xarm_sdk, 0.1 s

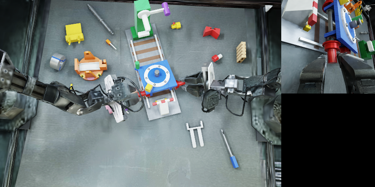R 90 -126 45, 12 90 -43, 70 23 68, 16. L 40 17 49, 32 -82 -48, 94 34 5, 16. Camera -184 7 948, 25 1 -97, 5 -100 1
right.set_servo_cartesian([90.1, -126.4, 45.0, 122.2, -36.7, 151.7])
right.set_gripper_position(214)
left.set_servo_cartesian([39.5, 17.1, 48.5, 174.5, 61.4, 104.8])
left.set_gripper_position(207)

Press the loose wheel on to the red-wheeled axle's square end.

right.set_servo_cartesian([86.5, -122.5, 48.9, 125.2, -39.9, 151.0])
right.set_gripper_position(0)
left.set_servo_cartesian([41.6, 15.2, 51.6, 175.1, 62.0, 105.6])
left.set_gripper_position(0)
